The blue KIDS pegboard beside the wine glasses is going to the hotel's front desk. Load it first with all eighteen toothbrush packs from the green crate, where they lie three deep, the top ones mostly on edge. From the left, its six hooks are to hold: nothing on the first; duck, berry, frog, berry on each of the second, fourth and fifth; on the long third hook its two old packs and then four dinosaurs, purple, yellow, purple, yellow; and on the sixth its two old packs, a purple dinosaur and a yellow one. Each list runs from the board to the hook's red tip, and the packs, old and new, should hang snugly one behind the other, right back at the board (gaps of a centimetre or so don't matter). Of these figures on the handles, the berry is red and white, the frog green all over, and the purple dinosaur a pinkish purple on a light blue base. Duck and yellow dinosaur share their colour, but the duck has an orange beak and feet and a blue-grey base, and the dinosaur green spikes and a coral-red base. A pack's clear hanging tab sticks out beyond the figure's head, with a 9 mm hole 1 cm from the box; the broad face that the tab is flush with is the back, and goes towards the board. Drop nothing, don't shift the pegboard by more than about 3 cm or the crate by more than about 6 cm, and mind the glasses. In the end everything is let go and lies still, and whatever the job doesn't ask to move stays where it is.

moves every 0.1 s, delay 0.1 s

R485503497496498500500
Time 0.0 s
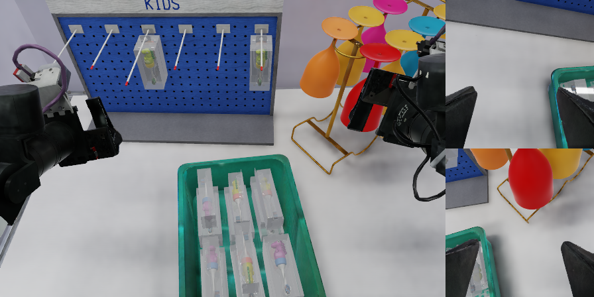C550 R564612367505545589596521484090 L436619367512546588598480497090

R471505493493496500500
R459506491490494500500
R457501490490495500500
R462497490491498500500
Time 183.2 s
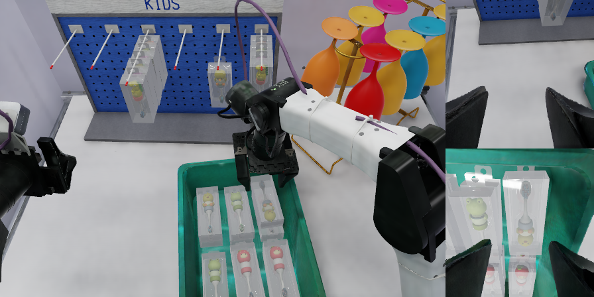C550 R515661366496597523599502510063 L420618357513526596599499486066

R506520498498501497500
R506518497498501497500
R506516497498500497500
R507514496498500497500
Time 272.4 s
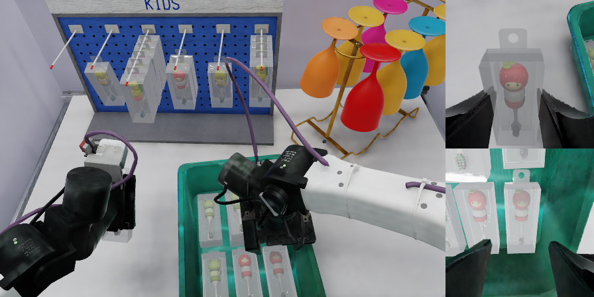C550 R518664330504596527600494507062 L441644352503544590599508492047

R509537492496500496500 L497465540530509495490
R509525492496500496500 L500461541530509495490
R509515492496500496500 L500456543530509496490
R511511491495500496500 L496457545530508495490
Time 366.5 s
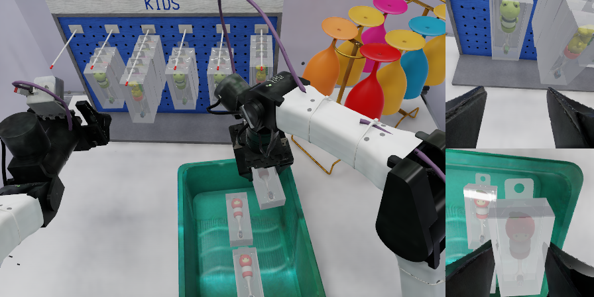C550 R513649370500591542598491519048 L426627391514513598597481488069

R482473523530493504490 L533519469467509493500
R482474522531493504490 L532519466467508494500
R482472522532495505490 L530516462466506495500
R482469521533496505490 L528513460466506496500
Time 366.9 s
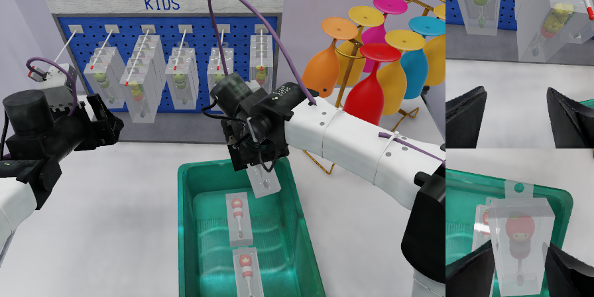C550 R510644373495577564596486525048 L437628384524539589595474485069

R481466521534497506490 L525510458466504496500
R480465521534498507490 L522512458465503497500
R481467520534500507490 L514518464471501498500
R482467519534502507490 L507521471478499499500
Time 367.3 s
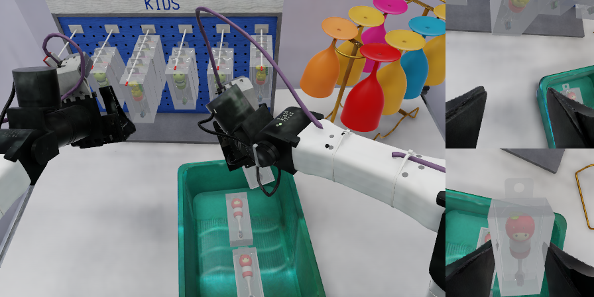C550 R506639375491560579595481525048 L444625378529555578594470486069

R483467519535503508490 L500520477485498499500
R483466518535504509490 L498514484490498499500
R484465519535506511490 L499509488493499499500
R485463519535507512490 L500507490494499499500
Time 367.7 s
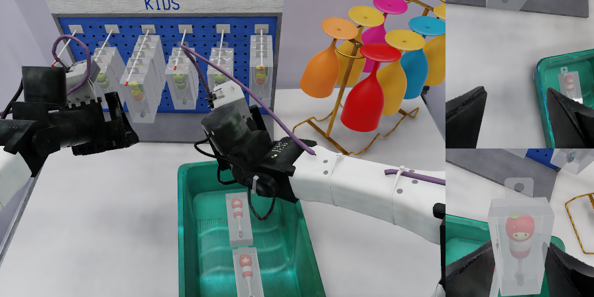C550 R502635379491534594595475518048 L444629374528563573595469490069

R485464520534508514490 L500505492496499499500
R485471519533509513490 L500503495
R485480520530511513490 L500500498
R485486519529512514490
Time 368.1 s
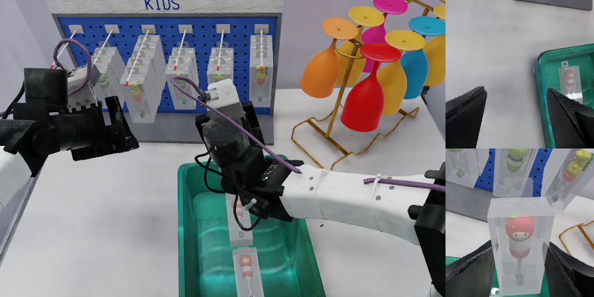C550 R498629385495509600597478507048 L444630372528565571594468492069

R487486519527513516490
R488483519526513519490
R491477520523511519490
R493472519520508519490
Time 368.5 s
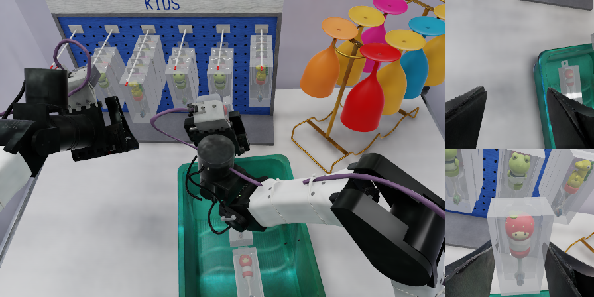C550 R493631393509487599599486490048 L444630372528565570594468492069

R497474515516506516490
R499480514512503512490
R501489513508501508490
R502496513505500505490
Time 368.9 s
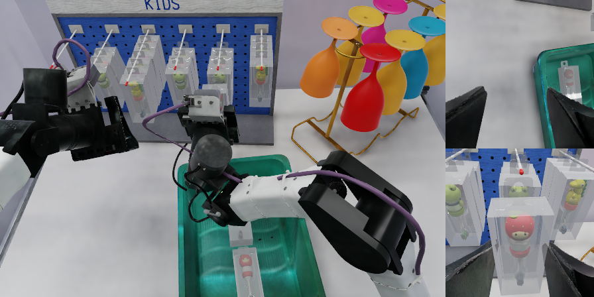C550 R491625395514479597599497485048 L444630372528565571594468492069

R503498514504500503490
R500499515504499503490
R498500514504498502490
R498502514503498502490
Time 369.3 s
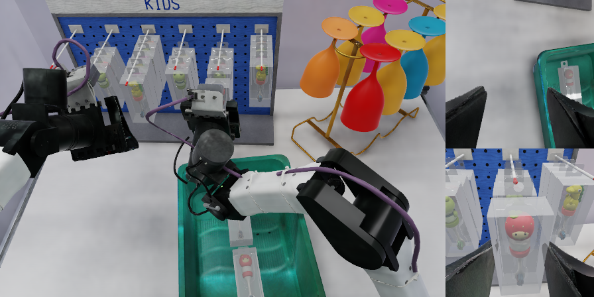C550 R493624398517478596598499482048 L444630372528565571594468492069

R497502511503497502490
R496501508503497501490
R495502506503496501490
R494502506503496501490
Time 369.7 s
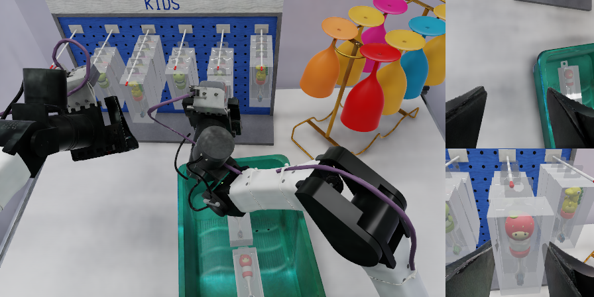C550 R494624399518478596598499481048 L444630372528565571594468492069

R494502506503496501490
R494502506503496501490
R495502505503496501490
R497499503502497502490
R499496501502498502490
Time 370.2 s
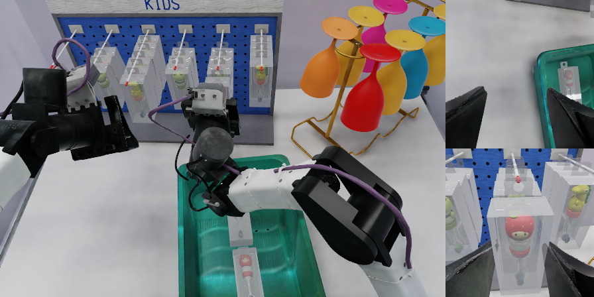C550 R492626401515477596599498484048 L444630373528564571594468492069

R500495499
R501496499
R501497499
R501498499
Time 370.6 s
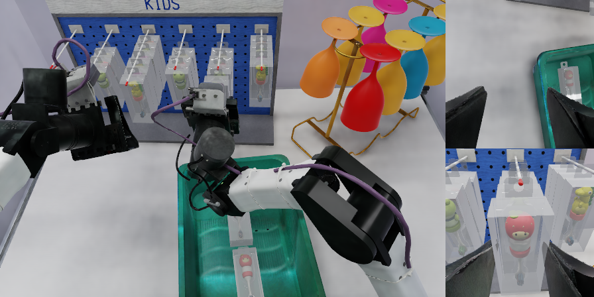C550 R492625401514476596599500485048 L444630372528565571594468492069

R501499499
R501499499
R501499499
R501499499
R501499499
hold
R502499499
hold
hold
R502499501
R502499503
R502499503
R502499503
R502500503
R502499503
R501499502
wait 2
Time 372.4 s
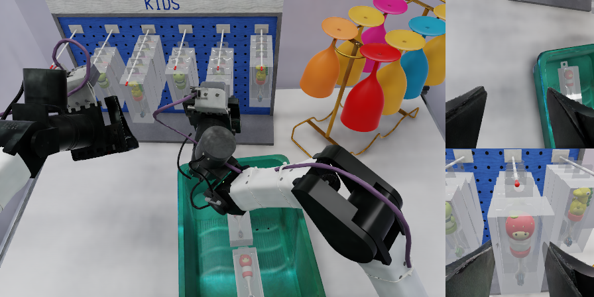C550 R493626402515476596599500485048 L444630372528565571594468492069

hold
R499498500
R499498500
hold
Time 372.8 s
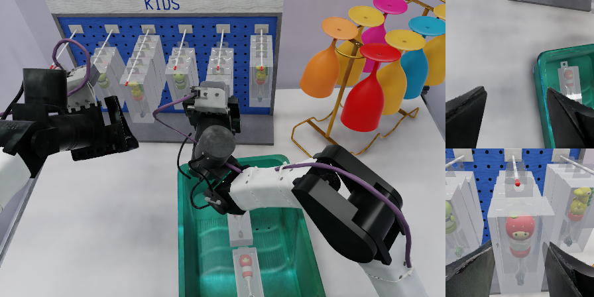C550 R493625402515476596599500485048 L444630372528565571594468492069

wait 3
R500500503
R500500506
R499500506
R500502505
R499504504
R499504504
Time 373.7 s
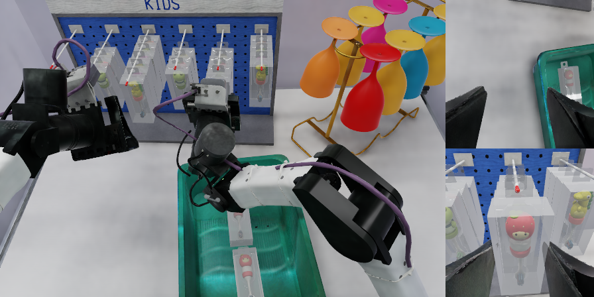C550 R493624403515476596599501485048 L444630372528565571594468492069

R499504504
R499504504
R500504504
R500504503
R500505503
R500505503
R500504503
R500504503
R500504503
R499504502
R500504501
R500504500
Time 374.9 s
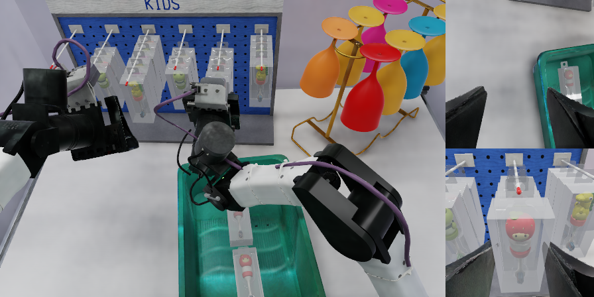C550 R493624403515475596599501485048 L444630372528565571594468492069

R500503500
R500503500
R500503500
R500503500
R500503499
R500503499
R501503499
R501502499
R501502499
R501502499
R501502499
R501502499
R501502499
hold
R500498498
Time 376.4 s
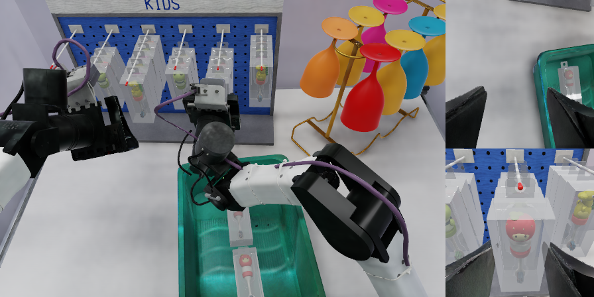C550 R493626405514476596599499485048 L444630372528565571594468492069

R499496496
R498496496
R498496496
R497501501495497502490
R496507507489495502490
R498504513490495501490
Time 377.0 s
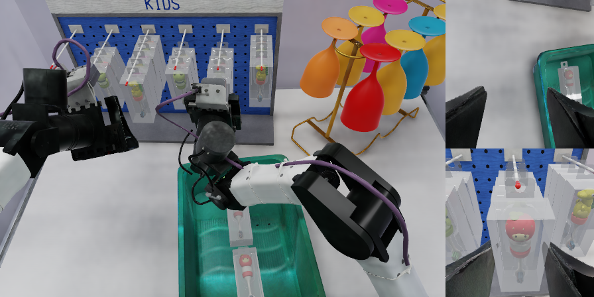C550 R493626405514478596599502486048 L444630372528565571594468492069

R499500518492496499490
R501500523495497498490
R503499525497498498490
R501499521
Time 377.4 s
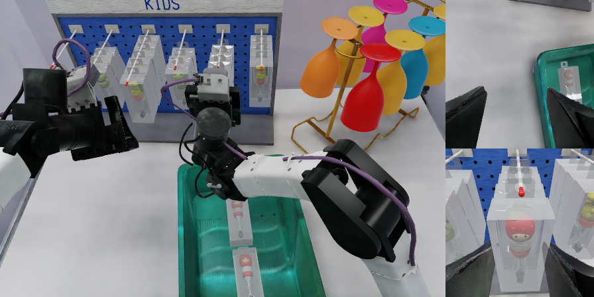C550 R493626409512484598599501487048 L444630372528565571594468492069

R499500519
R498502517
R499500516
R499498516
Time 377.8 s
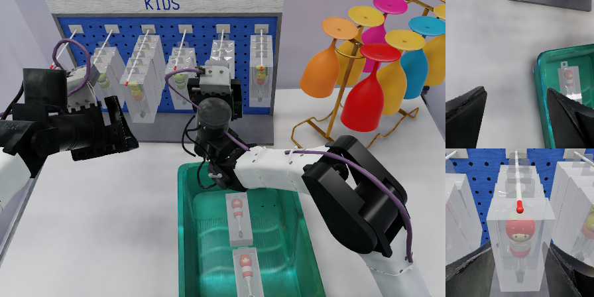C550 R494627413512485598599500488048 L444630372528565571594468492069

R500498515
R500497515501499501490
R501497514
R501498511
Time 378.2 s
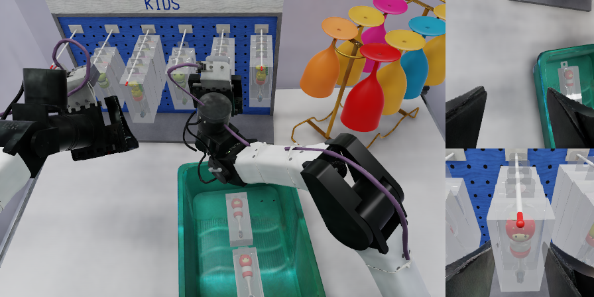C550 R494626416512485598599500488048 L444630372528565571594468492069

R501498508
R500498507
R500498506
R500498506
R500498506
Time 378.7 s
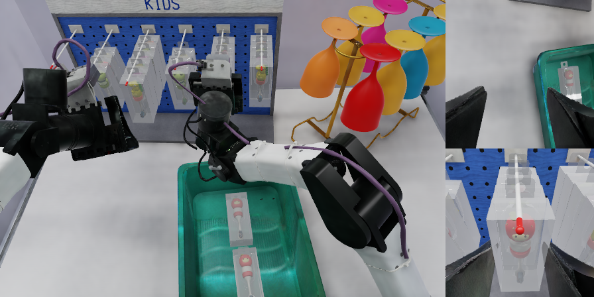C550 R494626417512485598599500488048 L444630372528565571594468492069

R500498506
R500499504
hold
hold
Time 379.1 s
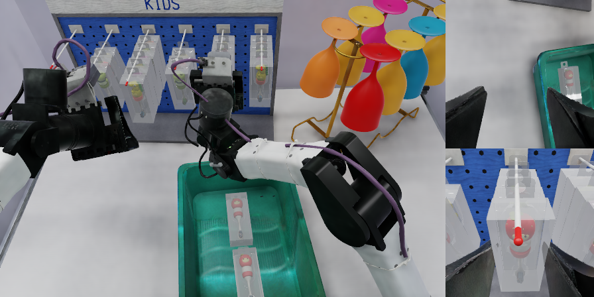C550 R494626419511484598599500489048 L444630372528565571594468492069

hold
hold
R500500499500500501519
R500500499500500501519
R500500499500500500516
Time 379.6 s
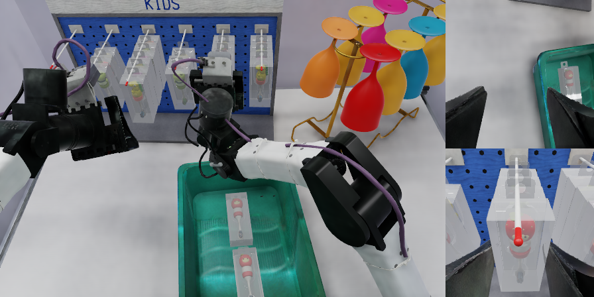C550 R494626419511484598599501489064 L444630372528565571594468492069

hold
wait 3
R499500487
R498501475
R498501463
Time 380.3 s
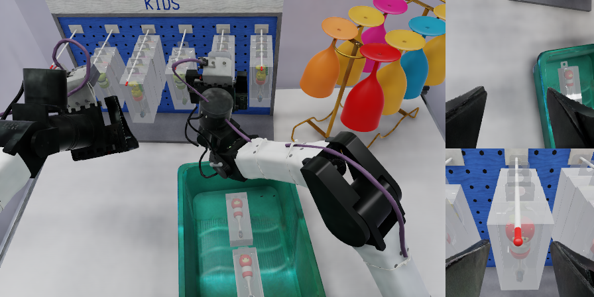C550 R495628418511485598599500489066 L444630372528565571594468492069

R498495455
R497481450503501504500
R500471450505502506500
R512472452503502506500
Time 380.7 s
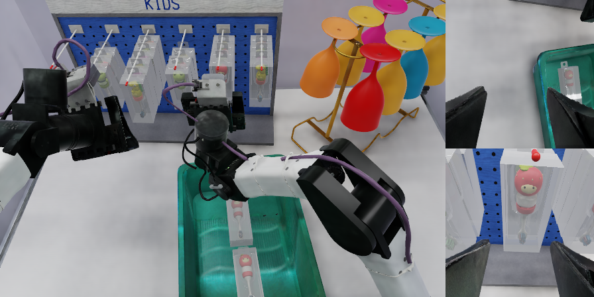C550 R491632406508488599600497491066 L444630372528565571594468492069

R522477454500502504500
R535481460497502503500 L513506498495499502500
R541481465495501504500 L527512496491499504500
R543485469492500503500 L539517495488498506500
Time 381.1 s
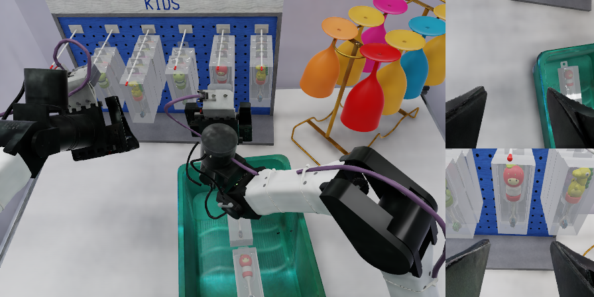C550 R498627395509489599600498491066 L447632372528567569595469491069

R544491471490499502500 L540516495487496508500
R544497473488499501500 L535510498489493508500
R547503476487499499500 L532507499489492508500
R534508483489499498500 L519502500493492506500
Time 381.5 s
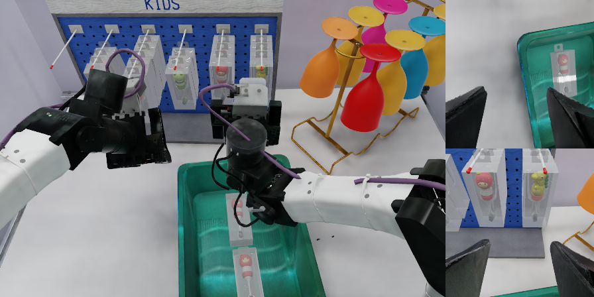C550 R512621386508498600600501492066 L463639369525579556597475493069

R533511481489498497500 L519504499492492507500
R533513480488497497500 L521506497491492508500
R541514475486497497500 L531507498490493509500
R534508480489498498500 L525506497492495507500
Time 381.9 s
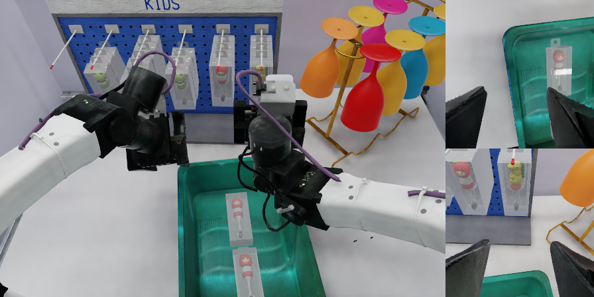C550 R520622381506506600600499494066 L471642368519584550598480497069

R535505479490498499500 L522508495491494507500
R535511478488497498500 L521507495491493508500
R541517476485497496500 L530507497490493509500
R533514480488498497500 L525506496492495507500
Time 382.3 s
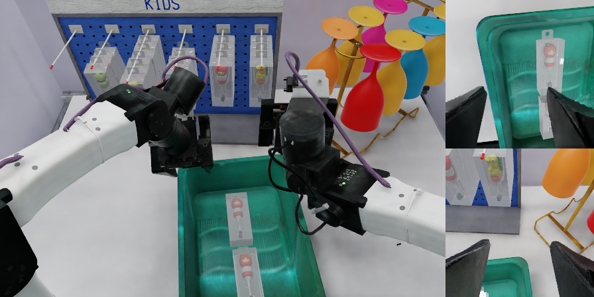C550 R530619376504514599600500496066 L481646367513590542599485501069

R532512479488497497500 L523509493491495508500
R533516477487497497500 L520509492490494509500
R540518475485497496500 L528508495489495510500
R532515478488498497500 L522507494492496508500
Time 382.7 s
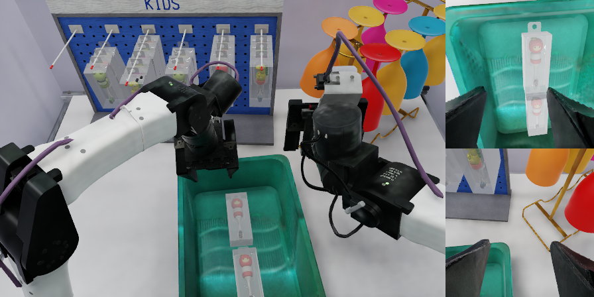C550 R542618370503523597600501497066 L494651367508594533600491504069

R531514478488497497500 L515511489491497509500
R530517477487496497500 L508511489492496508500
R538515475485496497500 L514510493493496508500
R529510479489496498500 L511509494495497506500
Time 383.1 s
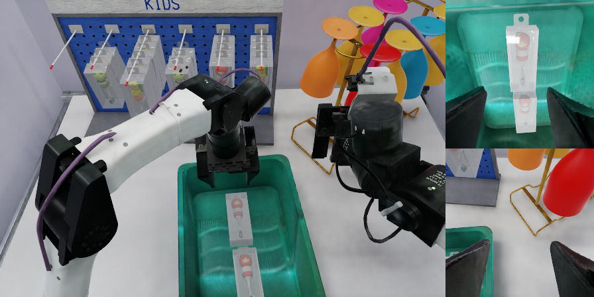C550 R553619364502533595600501498066 L500655365503597526600496506069

R528507478489495498500 L505513492495498506500
R527505478489494498500 L498515492497498505500
R535502477488494497500 L497517496498498504500
R525498480492495498500 L497516496498498504500
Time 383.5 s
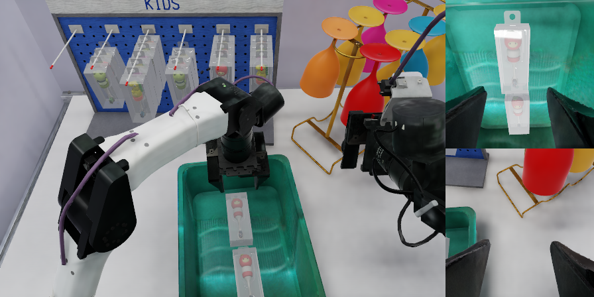C550 R564620358502542591600501498066 L501659364500597523600498507069

R521497479492493498500 L497520497499499504500
R518500480491492498500 L498521498499499503500
R523501481491493498500 L498522498500499503500
R522499482492494498500 L498519498
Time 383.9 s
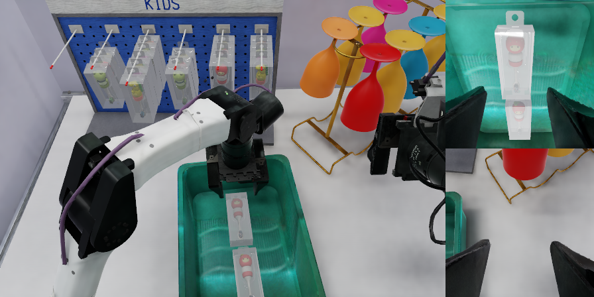C550 R573620353500549587600501499066 L501665363499598522600500507069

R513499484494492498500 L500515499
R503499489496492498500 L500514499
R498499494498493499500 L500513499
R496499497500495499500 L499514499
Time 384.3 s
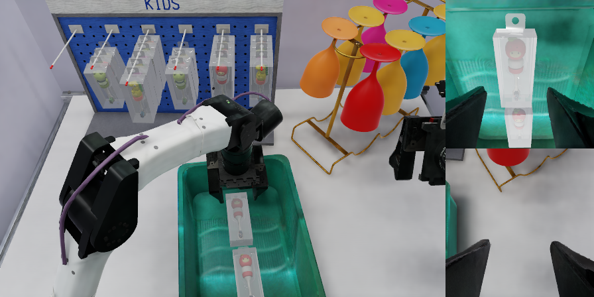C550 R575620350496554584600502503066 L501668363499597522600499507069

R498497498501497499500 L498514498
R500496499 L498513499
R500496500 L498513498
R501496500 L498513498
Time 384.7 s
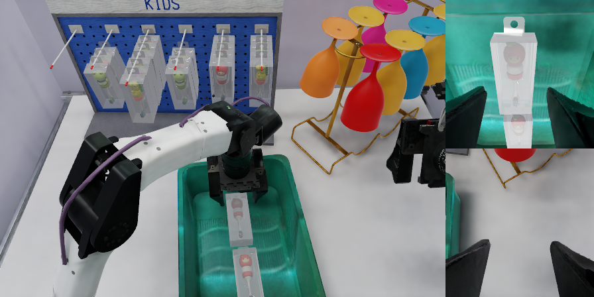C550 R575620350495554584600502505066 L501671364500597523600499507069

R501496500 L497511498500500503500
R501497500 L497509498500500503500
L497506498499500503500
L497506497499499504500
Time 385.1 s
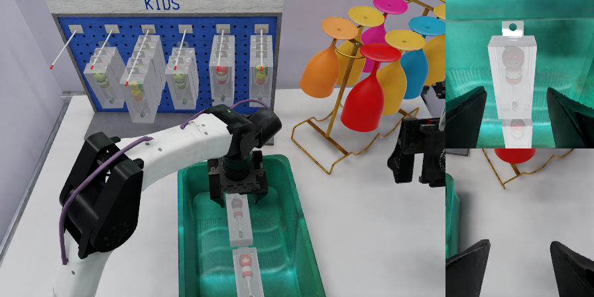C550 R575619350495553585600501505066 L501672364500597523600498507069

L496506497499500504500
L496505497499500504500
L497503497500500503500
L497501498
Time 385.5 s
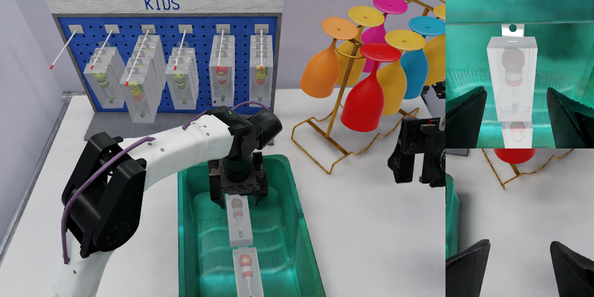C550 R575619350495553585600501505066 L501674363499597522600499507069

L497500498
L496500499
L496500499
L497500499
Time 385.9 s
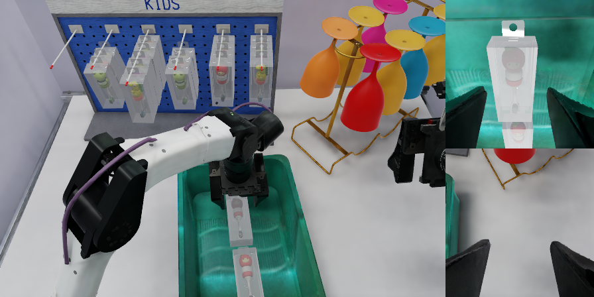C550 R575619350495553585600501505066 L501674363498597523600501507069

L498500499
hold
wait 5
L501501501
L501503501500502500500
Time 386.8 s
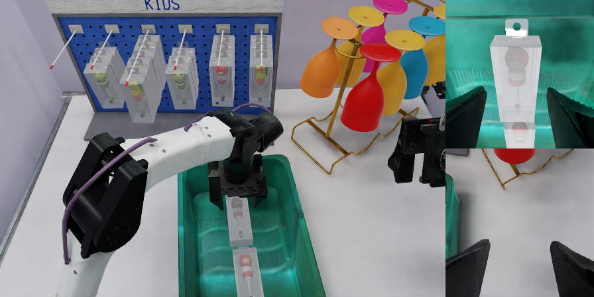C550 R575619350495553585600501505066 L500674363497597523600502507069

L501508501
L501513501
L502516502
L504516504
L506514506502501498500
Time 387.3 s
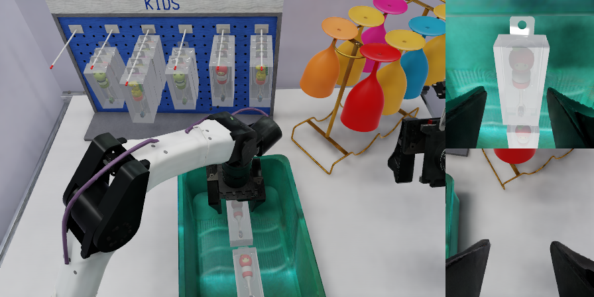C550 R575619350495553585600501505066 L499678362495598521600503507069

L506514505502501498500
L505514505
L505514504
L505512504
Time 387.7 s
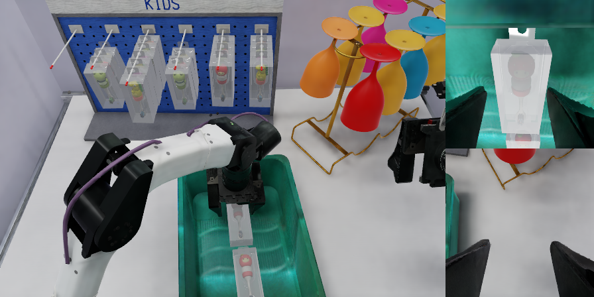C550 R575619350495553585600501505066 L499680362496598521600503507069

L505509505
L506506505
L506505505
L505505505
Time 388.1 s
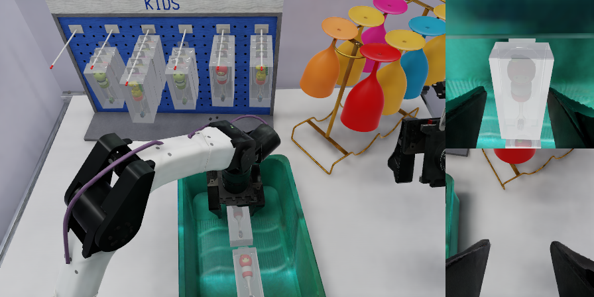C550 R575619350495553585600501505066 L499681362496598522600502507069

L505505504
L504504503
L503502502
L502500502
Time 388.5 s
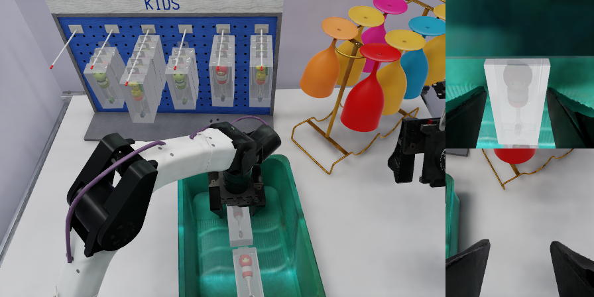C550 R575619350495553585600501505066 L500683363497597523600501507069

hold
hold
hold
hold
L500499499499501500467
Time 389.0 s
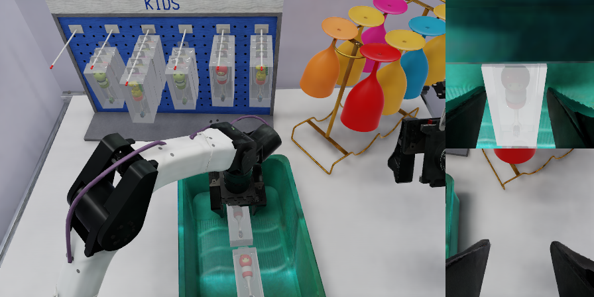C550 R575619350495553585600501505066 L500683363497597523600501507069

L500499499499501500467
L500499499499501500475
L500499499499500500488
L500499499499500500489
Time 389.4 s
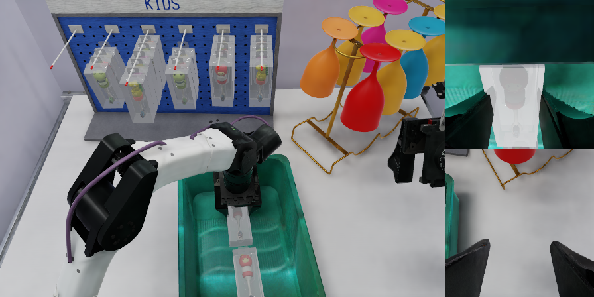C550 R575619350495553585600501505066 L500683363497597523600501506047

L500499499499500500489
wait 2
L498489497498500501490
L496479495
L496466495498500502490
L497456496
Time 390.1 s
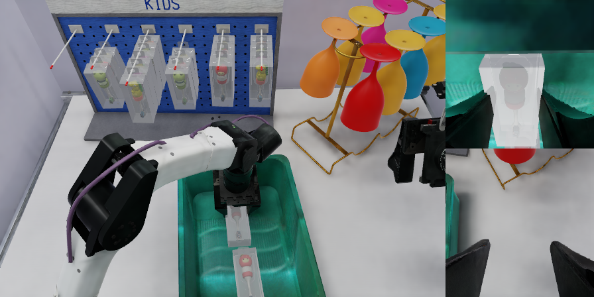C550 R575619350495553585600501505066 L499681362495598520600504506047

L499443498
L499436498
L493434503505502499490
L488434509509504499490
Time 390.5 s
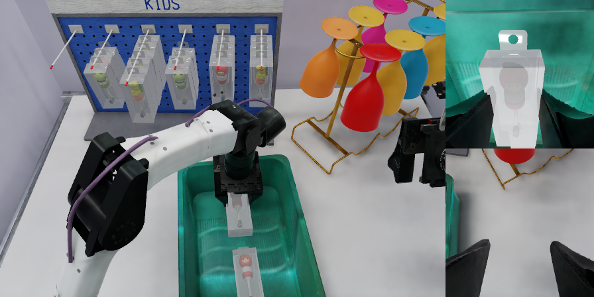C550 R575619350495553585600501505066 L501665363496598522600503505047

L473441517514506500490
L460441525519507500490
L452444531523508500490
L448451534525507500490
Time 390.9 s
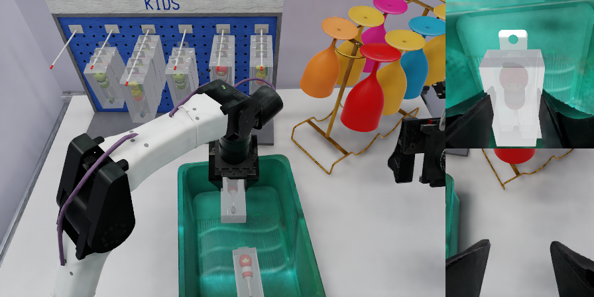C550 R575619350495553585600501505066 L494655366497596529600503498047

L455461533524507500490
L460468531525508500490
L460470529527509499490
L464471526526508498490
